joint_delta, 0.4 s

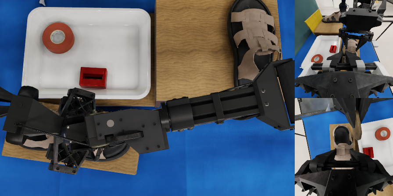R joints 11 46 -44 -10 62 24, -93 172 126, 8 46 -88, 98 -18 -1, 48. L joints -56 -55 72 -111 -55 87, -52 238 191, 5 -89 -46, -100 -6 1, 3. Camera -162 12 777, 21 -2 -98, 1 -100 2

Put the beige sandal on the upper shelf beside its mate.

R501506497499505502489 L864510560666831487497
